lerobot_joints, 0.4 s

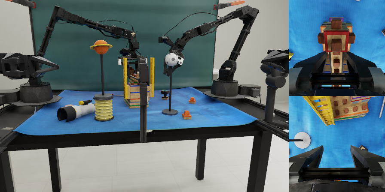R joints 0 -21 45 0 38 -1, 3 -151 164, 0 49 -87, 100 0 0, 55. L joints 11 23 -9 -2 76 -89, 79 13 140, -2 -1 -100, 18 -98 1, 31. Camera -979 107 274, 96 -14 -22, -15 -99 0
{"right_j1.pos": -0.4, "right_j2.pos": -21.2, "right_j3.pos": 44.5, "right_j4.pos": 0.2, "right_j5.pos": 37.8, "right_j6.pos": -0.9, "right_grip.pos": 98, "left_j1.pos": 10.6, "left_j2.pos": 23.0, "left_j3.pos": -9.2, "left_j4.pos": -1.7, "left_j5.pos": 75.7, "left_j6.pos": -89.2, "left_grip.pos": 55}

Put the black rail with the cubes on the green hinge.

{"right_j1.pos": -0.4, "right_j2.pos": -21.2, "right_j3.pos": 44.5, "right_j4.pos": 0.2, "right_j5.pos": 37.8, "right_j6.pos": -0.9, "right_grip.pos": 99, "left_j1.pos": 12.4, "left_j2.pos": 23.7, "left_j3.pos": -8.7, "left_j4.pos": -5.3, "left_j5.pos": 75.2, "left_j6.pos": -86.5, "left_grip.pos": 37}
